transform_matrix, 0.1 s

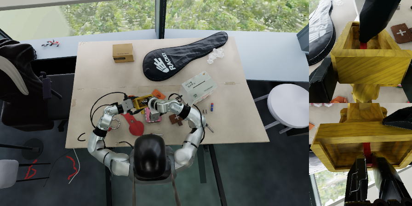R 322 19 174, 46 47 -75, -31 88 36, 9. L 314 52 161, 33 -88 -35, -94 -27 -23, 62. Camera 3 -15 1039, 33 -2 -94, -6 -100 0
right matrix: -0.831 -0.310 0.461 0.322 -0.064 0.878 0.474 0.019 -0.552 0.364 -0.750 0.174; gripper: 0.009
left matrix: -0.107 -0.937 0.334 0.314 -0.402 -0.266 -0.876 0.052 0.909 -0.228 -0.348 0.161; gripper: 0.062

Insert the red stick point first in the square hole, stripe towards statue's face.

right matrix: -0.828 -0.316 0.464 0.322 -0.073 0.880 0.470 0.020 -0.557 0.355 -0.751 0.171; gripper: 0.000
left matrix: -0.107 -0.937 0.334 0.314 -0.403 -0.266 -0.876 0.052 0.909 -0.228 -0.349 0.161; gripper: 0.021
